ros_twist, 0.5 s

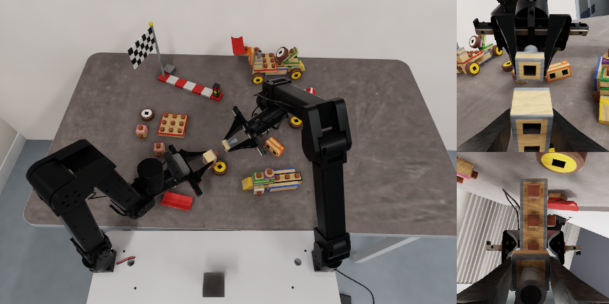R 313 -40 129, -42 83 -37, -81 -53 -26, 31. L 272 25 112, 59 -79 -16, -80 -54 -26, 31. Camera -142 -32 836, 52 -1 -86, 0 -100 1

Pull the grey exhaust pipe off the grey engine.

right_twist: {linear: {x: -0.004, y: 0.004, z: 0.002}, angular: {x: 0.01, y: 0.01, z: 0.00}}
right_gripper: {position: 0.000}
left_twist: {linear: {x: -0.001, y: -0.001, z: 0.005}, angular: {x: -0.01, y: -0.02, z: -0.01}}
left_gripper: {position: 0.000}
